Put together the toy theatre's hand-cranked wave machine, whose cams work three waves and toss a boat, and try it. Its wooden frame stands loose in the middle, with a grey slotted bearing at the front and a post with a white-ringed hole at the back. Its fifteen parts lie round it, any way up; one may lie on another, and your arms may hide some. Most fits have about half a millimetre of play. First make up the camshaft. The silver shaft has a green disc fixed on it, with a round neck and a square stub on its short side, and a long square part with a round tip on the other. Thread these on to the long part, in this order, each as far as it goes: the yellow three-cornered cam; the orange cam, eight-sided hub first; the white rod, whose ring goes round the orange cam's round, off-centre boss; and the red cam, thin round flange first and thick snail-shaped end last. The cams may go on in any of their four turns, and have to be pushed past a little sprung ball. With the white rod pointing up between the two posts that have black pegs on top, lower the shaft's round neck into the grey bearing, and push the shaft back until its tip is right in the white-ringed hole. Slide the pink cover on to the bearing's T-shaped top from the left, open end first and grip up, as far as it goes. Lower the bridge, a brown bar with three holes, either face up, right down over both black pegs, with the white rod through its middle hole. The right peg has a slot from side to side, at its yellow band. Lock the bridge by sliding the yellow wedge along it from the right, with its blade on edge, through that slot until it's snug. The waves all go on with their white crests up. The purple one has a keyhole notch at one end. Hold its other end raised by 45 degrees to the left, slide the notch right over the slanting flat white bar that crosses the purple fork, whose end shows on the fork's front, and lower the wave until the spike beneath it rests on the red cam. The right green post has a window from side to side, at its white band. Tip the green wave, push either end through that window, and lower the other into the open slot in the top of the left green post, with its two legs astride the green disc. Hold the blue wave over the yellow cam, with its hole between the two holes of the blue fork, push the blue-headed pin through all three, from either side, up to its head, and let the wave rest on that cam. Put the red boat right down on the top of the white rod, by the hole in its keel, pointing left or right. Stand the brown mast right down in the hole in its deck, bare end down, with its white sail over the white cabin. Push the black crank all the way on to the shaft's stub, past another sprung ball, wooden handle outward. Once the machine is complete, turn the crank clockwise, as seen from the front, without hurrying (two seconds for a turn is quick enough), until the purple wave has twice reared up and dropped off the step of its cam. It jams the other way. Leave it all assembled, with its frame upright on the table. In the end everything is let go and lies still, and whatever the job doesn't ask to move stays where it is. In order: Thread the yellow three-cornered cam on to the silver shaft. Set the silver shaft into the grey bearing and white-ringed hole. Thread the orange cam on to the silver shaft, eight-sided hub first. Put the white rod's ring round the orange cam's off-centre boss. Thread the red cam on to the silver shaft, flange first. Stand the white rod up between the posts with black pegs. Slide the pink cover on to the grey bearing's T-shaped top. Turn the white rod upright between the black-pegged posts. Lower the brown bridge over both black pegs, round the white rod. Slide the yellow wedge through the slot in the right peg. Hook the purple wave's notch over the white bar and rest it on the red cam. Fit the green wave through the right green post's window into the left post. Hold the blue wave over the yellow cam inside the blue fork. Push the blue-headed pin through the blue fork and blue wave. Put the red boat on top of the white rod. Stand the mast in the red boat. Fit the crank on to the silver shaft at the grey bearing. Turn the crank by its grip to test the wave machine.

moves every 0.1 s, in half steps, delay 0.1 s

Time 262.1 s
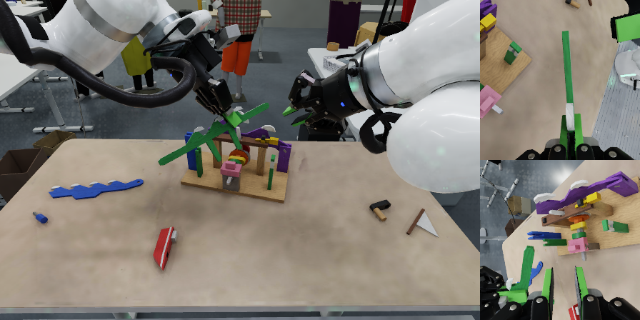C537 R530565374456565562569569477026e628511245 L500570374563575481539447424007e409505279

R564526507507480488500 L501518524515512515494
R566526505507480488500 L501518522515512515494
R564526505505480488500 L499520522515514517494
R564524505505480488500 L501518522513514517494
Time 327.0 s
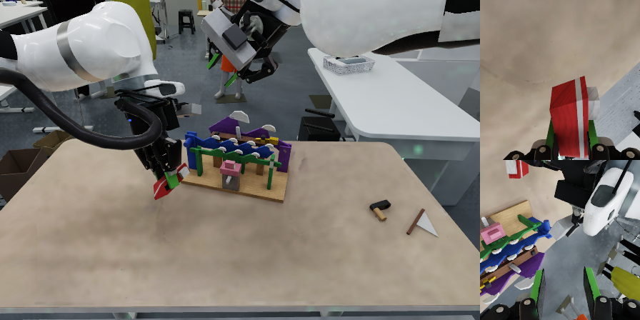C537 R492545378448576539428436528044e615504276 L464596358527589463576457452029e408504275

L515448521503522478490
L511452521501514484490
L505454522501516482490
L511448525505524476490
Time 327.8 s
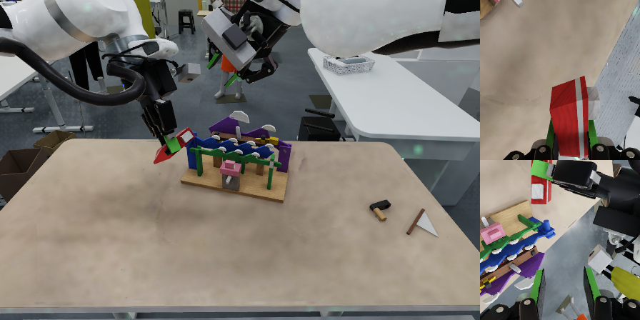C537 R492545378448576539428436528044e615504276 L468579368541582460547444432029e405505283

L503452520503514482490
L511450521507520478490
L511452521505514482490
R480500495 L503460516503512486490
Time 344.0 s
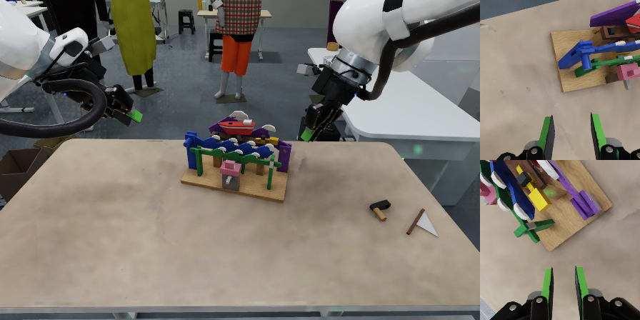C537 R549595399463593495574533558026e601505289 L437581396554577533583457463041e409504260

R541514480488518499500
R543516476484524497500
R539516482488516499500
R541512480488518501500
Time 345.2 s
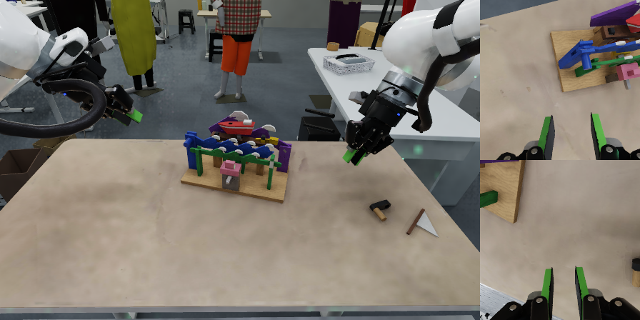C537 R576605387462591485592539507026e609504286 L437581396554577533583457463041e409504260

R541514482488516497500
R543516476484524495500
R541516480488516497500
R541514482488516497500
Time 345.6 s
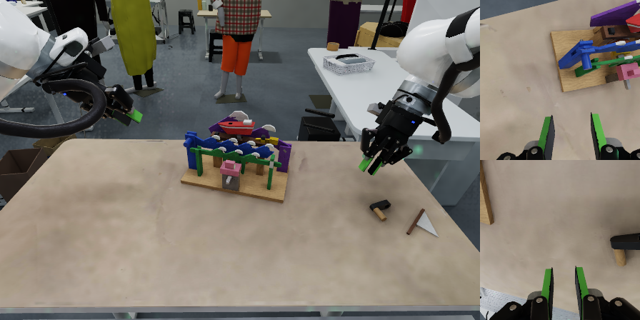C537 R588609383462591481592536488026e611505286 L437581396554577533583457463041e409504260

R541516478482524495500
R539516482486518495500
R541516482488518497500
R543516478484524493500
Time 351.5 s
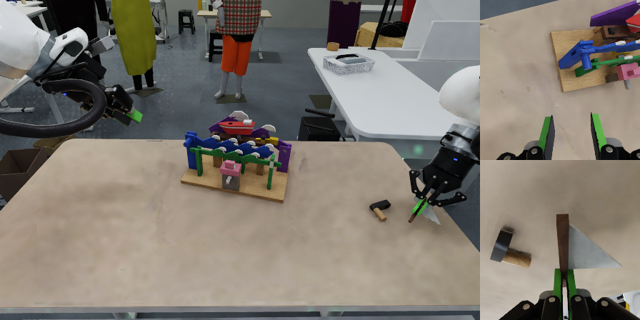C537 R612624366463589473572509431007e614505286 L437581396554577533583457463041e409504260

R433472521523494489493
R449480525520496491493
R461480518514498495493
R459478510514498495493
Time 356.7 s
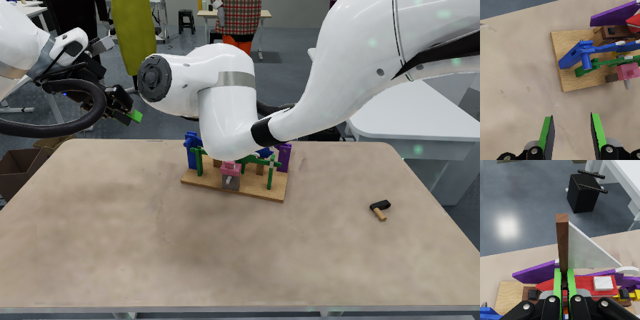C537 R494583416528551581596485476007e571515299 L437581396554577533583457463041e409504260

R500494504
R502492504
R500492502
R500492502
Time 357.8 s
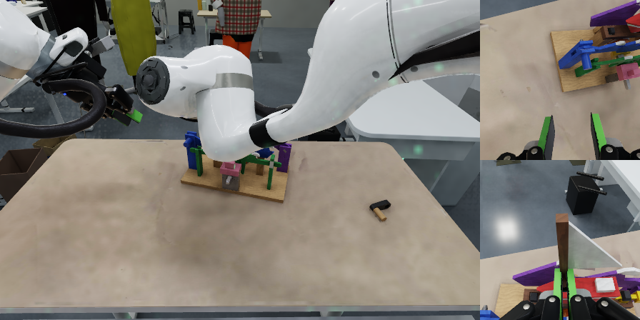C537 R494583417528550582596486475007e571516300 L437581396554577533583457463041e409504260

R502510502
R500512502
R500514502
R500512500
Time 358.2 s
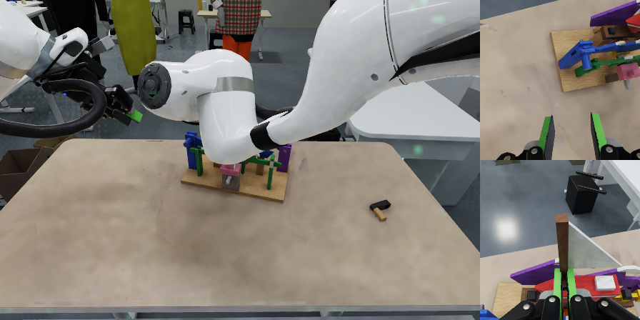C537 R494585416529550582596486475007e571516300 L437581396554577533583457463041e409504260

R500512502
R500512502
R500512502
R500512500
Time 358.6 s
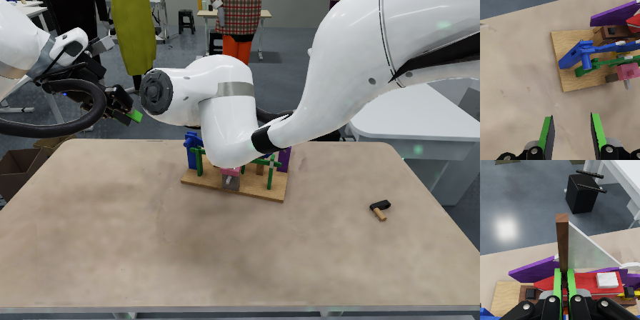C537 R495587416529550582596486475007e570516300 L437581396554577533583457463041e409504260

R500512500
R500512500
R500512502
R500512502
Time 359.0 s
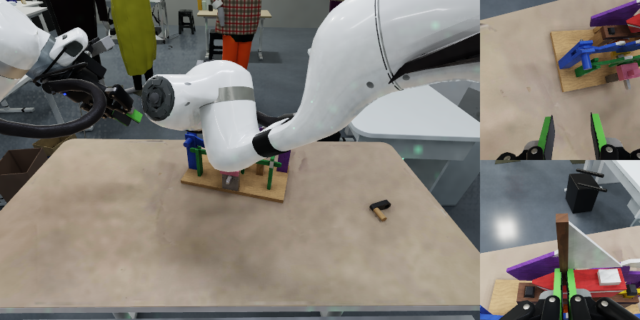C537 R495589416528550582596486475007e570516301 L437581396554577533583457463041e409504260

R500512500
R500506500
hold
hold
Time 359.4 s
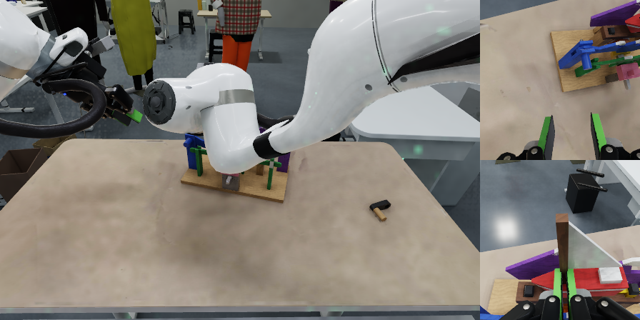C537 R495590416528550582596486476007e570517301 L437581396554577533583457463041e409504260

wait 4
R500502500500498500514
R500502500500498500510
R500502500500500500509
R498494502
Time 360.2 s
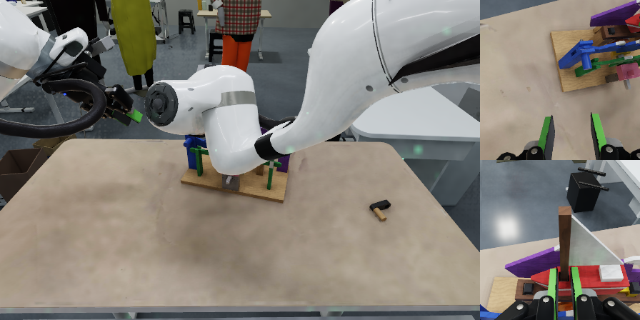C537 R495592416528551582596486476018e570516301 L437581396554577533583457463041e409504260

R498494502
hold
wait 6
R491484476
R483470449
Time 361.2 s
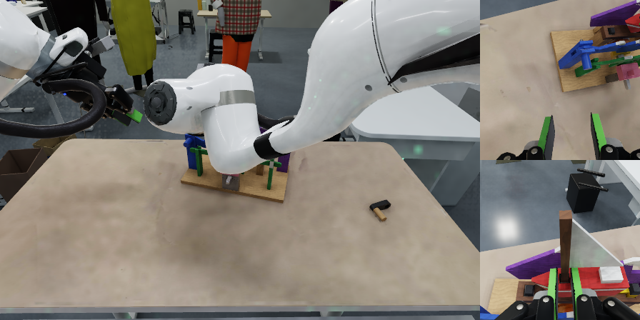C537 R495591416528550582596486476016e571516300 L437581396554577533583457463041e409504260

R513470441494498500540
R553482451488496499540
R574492468486494501540
R568498471486494501540
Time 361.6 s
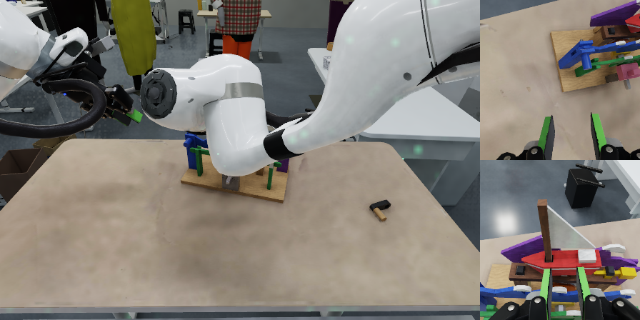C537 R499585407527554580596484478033e576511294 L437581396554577533583457463041e409504260

R566506469486496499537
R571508478486494501528
R549504486490496501518
R547508482490496501509
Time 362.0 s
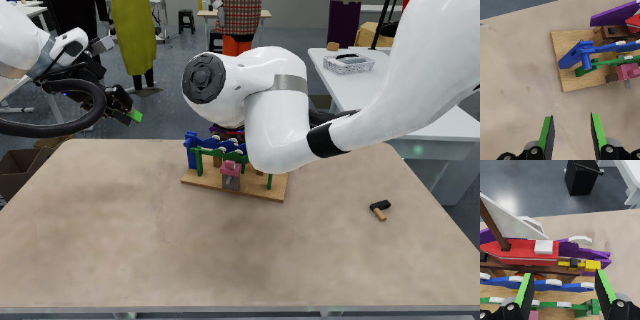C537 R512586402524561576597482483070e587506286 L437581396554577533583457463041e409504260

R551518479488496501500
R571520476486494503500
R553508483492494504500
R545514480490496501500
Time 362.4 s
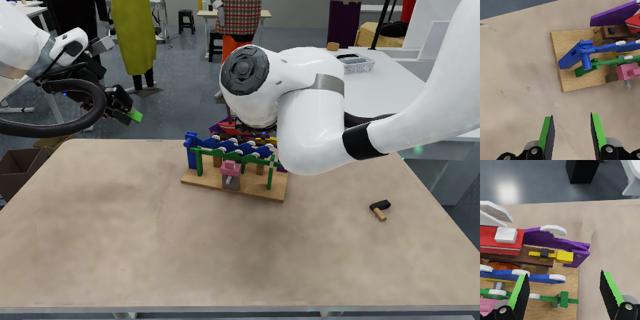C537 R524588399522566572598482487075e594504280 L437581396554577533583457463041e409504260

R551522481488494501500
R569524478486494503500
R549512482492494504500
R541518478490496501500
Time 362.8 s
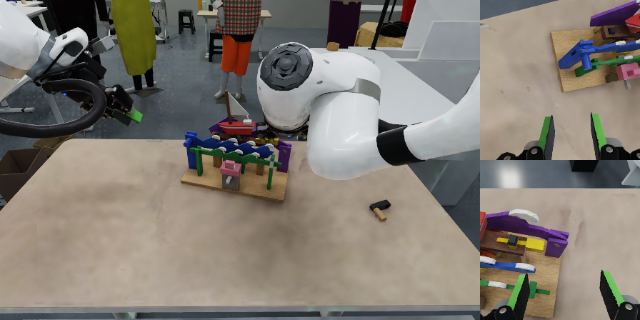C537 R535592396519572567598481492075e601503274 L437581396554577533583457463041e409504260

R549522480488494501500
R569528476486494503500
R547516480492496504500
R541518480492496504500
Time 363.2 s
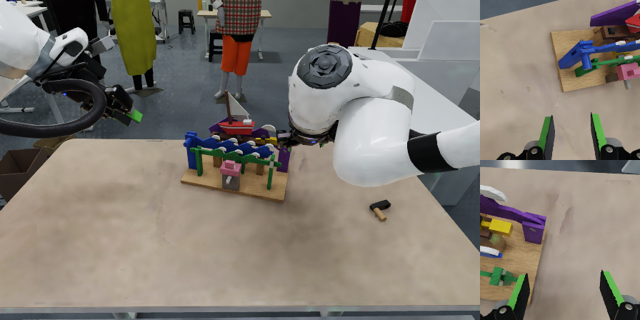C537 R546596392517577562598481497075e606503270 L437581396554577533583457463041e409504260

R547524480488494501500
R567530475486492503500
R543518482492494504500
R539518482492496504500
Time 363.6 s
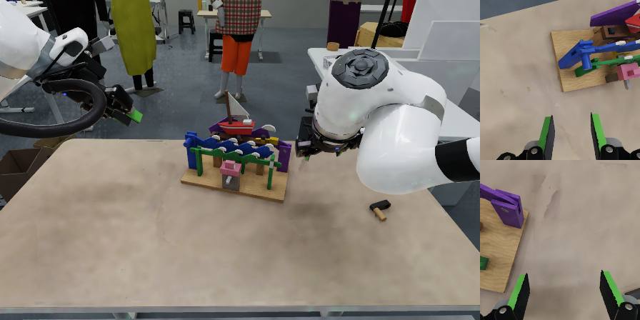C537 R556600389514581557598481502075e612503266 L437581396554577533583457463041e409504260

R549526480488494503500
R567530475486492505500
R543518480492494506500e521506473
R539518480492496504500e515506479
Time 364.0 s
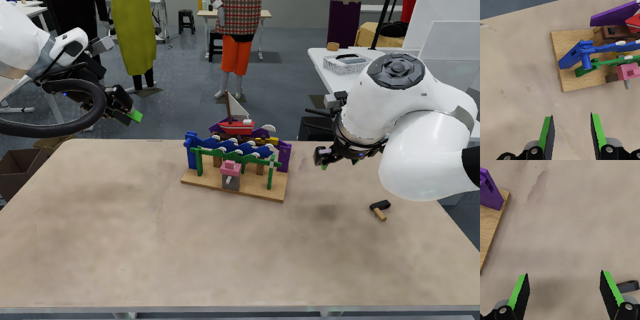C537 R568605385510586551598483508075e617504261 L437581396554577533583457463041e409504260

R545526480490494503500
R565530477488494503500
R541518482492494504500
R537518482492494504500
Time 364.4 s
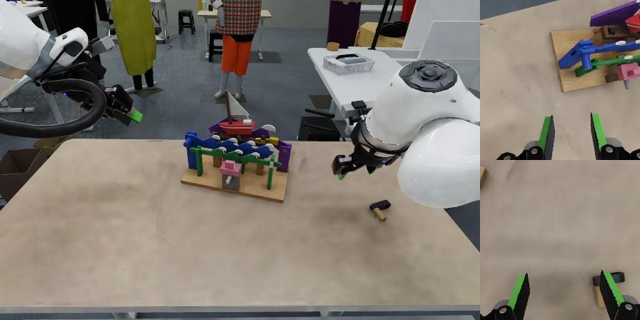C537 R578610382508589545598484512075e621506258 L437581396554577533583457463041e409504260

R545524478490494505500
R565532473488494505500
R539518482492494506500
R537520484492494504500
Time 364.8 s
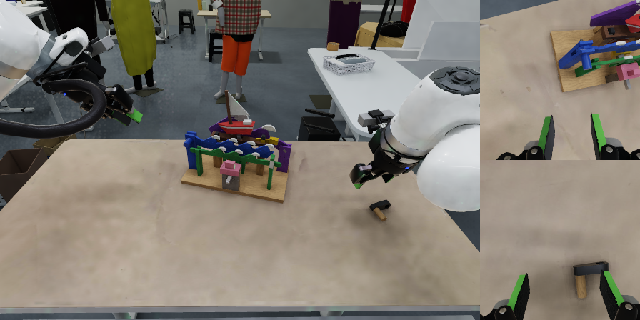C537 R589615378505592539598487518075e626507255 L437581396554577533583457463041e409504260

R539522482490494503500
R547524480490496505500
R535516484494496506500
R521512487496496504500
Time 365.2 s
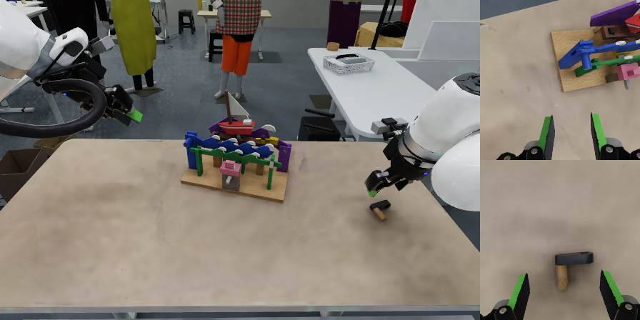C537 R597619375503594534597490521075e629508254 L437581396554577533583457463041e409504260

R512516493
R506518496498498502500
R504520500
R504518502
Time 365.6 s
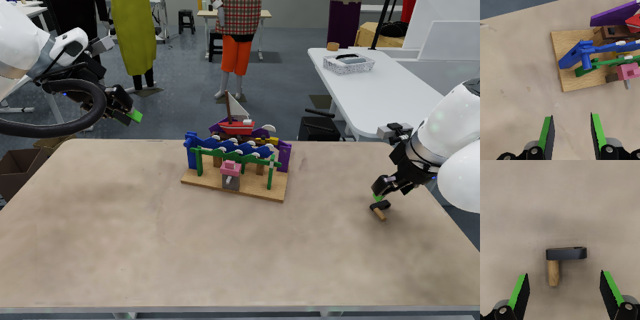C537 R600622374502595532597491523075e630509254 L437581396554577533583457463041e409504260

R504516502498498502500
R504516500
R502514502
R500512502
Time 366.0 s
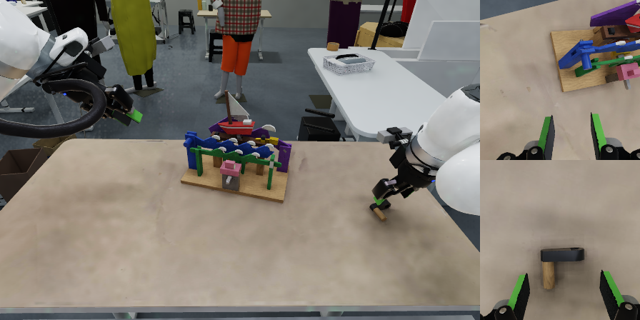C537 R602624375501595531597491524075e629508257 L437581396554577533583457463041e409504260

R500508500
R498504500
R496502498
R496502498
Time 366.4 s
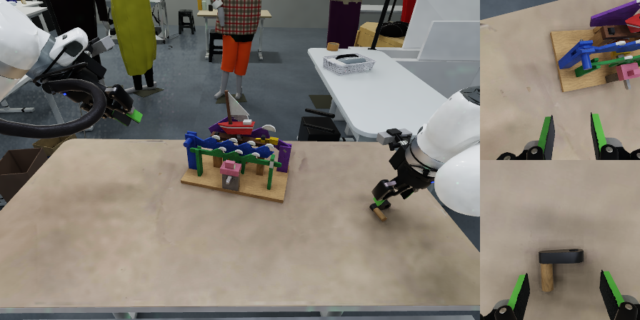C537 R602626375501595530597491524075e628508258 L437581396554577533583457463041e409504260

R496502498
R496502498
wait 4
R500516506496500502500
R499530510492500500500
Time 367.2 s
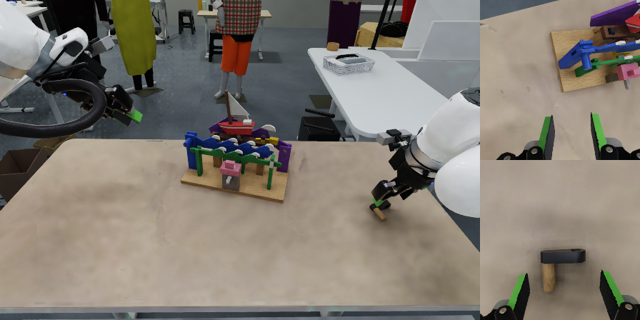C537 R602626375500595530597492524075e628507259 L437581396554577533583457463041e409504260

R499532516492500500500
R497524516
R500518508
R502518504
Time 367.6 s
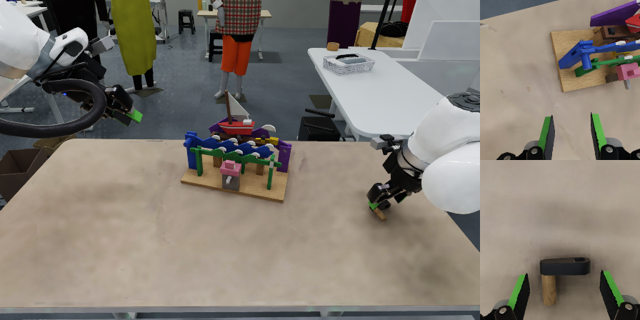C537 R601632377500596527597493524075e625506267 L437581396554577533583457463041e409504260

R500518506
R500516506
R502514506
R502512506
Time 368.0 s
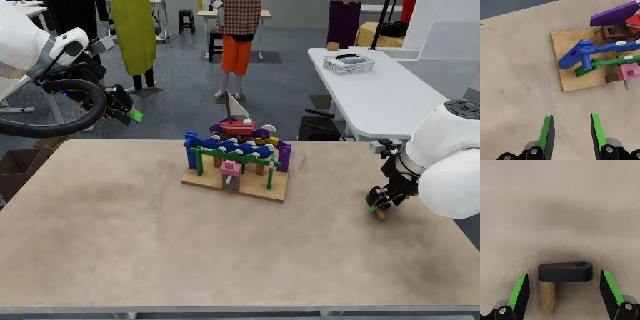C537 R601635377500596527597493524075e623505270 L437581396554577533583457463041e409504260

R502512506
R500508506
R500502504
R500500502498500500460
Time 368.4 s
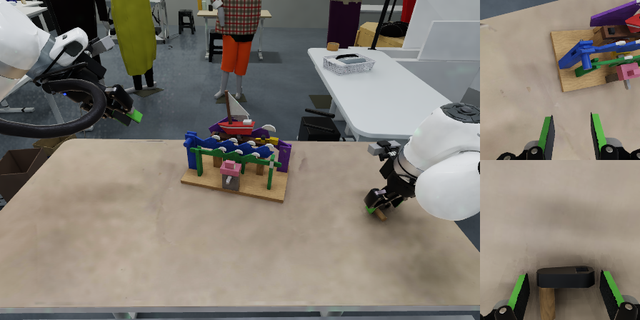C537 R601636378500596527597493524075e622505272 L437581396554577533583457463041e409504260

R502500500498500500460
R502500502498500500460
R502500502500500498460
R500502500500500498460
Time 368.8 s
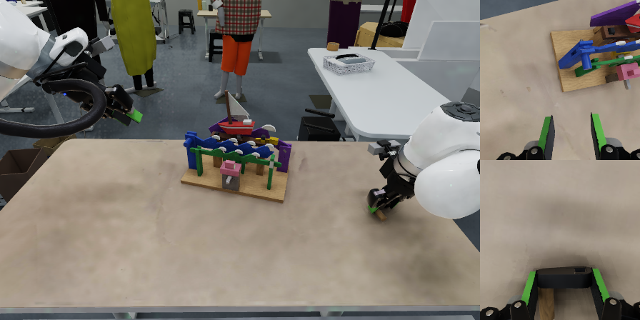C537 R601636378500597526597493524057e622505272 L437581396554577533583457463041e409504260

R500502500500500500460
R502502500500500500460
hold
hold
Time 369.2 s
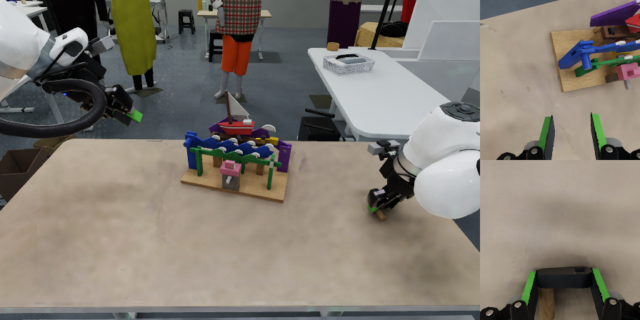C537 R601636378500596526597493525056e622505272 L437581396554577533583457463041e409504260

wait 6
R500474500
R500446500
R472438499
R448456495
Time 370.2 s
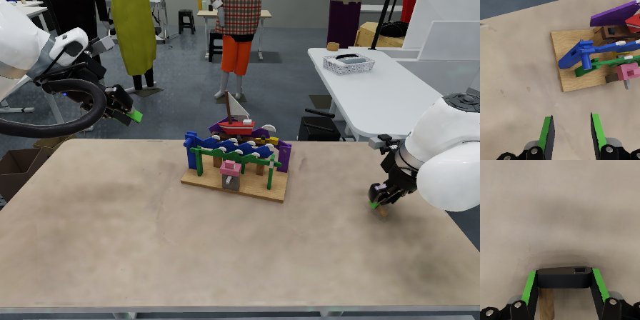C537 R600628378500596526597493525056e624505268 L437581396554577533583457463041e409504260

R432478499
R434482503
R436484503
R428490498
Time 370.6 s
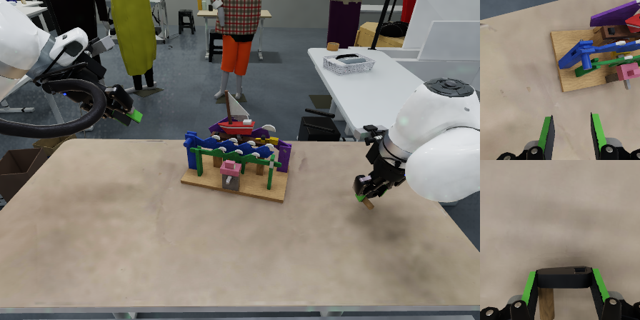C537 R586625378500596526597493525056e624505267 L437581396554577533583457463041e409504260

R456494500
R460492502
R448490501
R422488500
